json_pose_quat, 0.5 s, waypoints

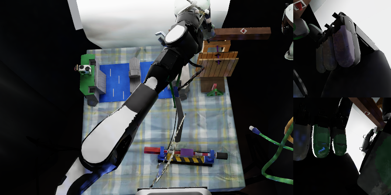R 586 -338 227, 3 47 -88, -100 1 -2, 55, tips 49 117 68, 57 40 75, 29 84 -6, 46 77 -14, 60 74 -27. L 657 -134 203, 6 -67 -74, 100 6 3, 23, tips 25 -94 78, 28 -49 83, 19 -76 9, 36 -75 -1, 51 -74 -12. Camera 165 -7 924, 36 6 -93, 1 -100 -6
{"right": {"position": [0.586, -0.338, 0.227], "rotation": [0.182, -0.683, 0.688, 0.163], "gripper": 0.055, "thumb": [0.049, 0.117, 0.068], "index": [0.057, 0.040, 0.075], "middle": [0.029, 0.084, -0.006], "ring": [0.046, 0.077, -0.014], "little": [0.060, 0.074, -0.027]}, "left": {"position": [0.657, -0.134, 0.203], "rotation": [0.272, 0.644, 0.674, -0.240], "gripper": 0.023, "thumb": [0.025, -0.094, 0.078], "index": [0.028, -0.049, 0.083], "middle": [0.019, -0.076, 0.009], "ring": [0.036, -0.075, -0.001], "little": [0.051, -0.074, -0.012]}}

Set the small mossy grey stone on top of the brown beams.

{"right": {"rotation": [0.182, -0.682, 0.689, 0.163], "gripper": 0.060, "thumb": [0.049, 0.116, 0.068]}, "left": {"position": [0.655, -0.144, 0.198], "rotation": [0.275, 0.635, 0.682, -0.234], "gripper": 0.042, "thumb": [0.024, -0.100, 0.079], "index": [0.028, -0.045, 0.085]}}
